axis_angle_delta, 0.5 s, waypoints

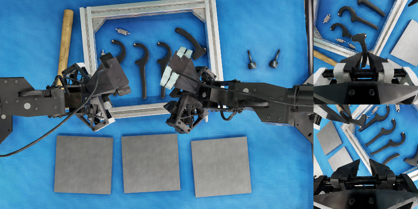R 29 -42 100, 0 55 -83, 83 -47 -31, 29. L 45 121 83, 11 -27 -96, -88 -47 3, 16. Camera 1 -3 836, 2 -1 -100, -2 -100 1

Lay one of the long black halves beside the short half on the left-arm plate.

right position: 7.5 -0.3 -0.2; rotation: -0.47 0.52 -0.72 34.5; gripper: 2.8
left position: -17.7 5.8 -0.3; rotation: 0.01 -0.15 0.99 32.1; gripper: 0.0
